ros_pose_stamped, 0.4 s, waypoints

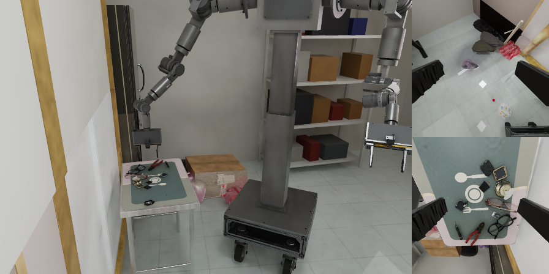R 437 -680 183, 0 0 -100, 56 -83 0, 96. L 621 521 438, 72 0 -69, -1 -100 -1, 96. Base. Camera 1842 359 930, -85 -40 -34, -42 91 0
right_pose: {position: {x: 0.4368, y: -0.6798, z: 0.1831}, orientation: {x: -0.955, y: -0.296, z: 0.000, w: 0.001}}
right_gripper: {position: 0.0959}
left_pose: {position: {x: 0.6209, y: 0.5214, z: 0.4377}, orientation: {x: -0.920, y: 0.009, z: -0.391, w: 0.003}}
left_gripper: {position: 0.0959}
base: {forward: 0.0000, left: 0.0000, turn_left: 0.000}

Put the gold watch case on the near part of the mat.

right_pose: {position: {x: 0.4448, y: -0.6851, z: 0.1622}, orientation: {x: -0.945, y: -0.327, z: 0.001, w: 0.000}}
right_gripper: {position: 0.0538}
left_pose: {position: {x: 0.6209, y: 0.5214, z: 0.4376}, orientation: {x: -0.920, y: 0.009, z: -0.391, w: 0.003}}
base: {forward: -0.0006, left: 0.0000, turn_left: 0.000}
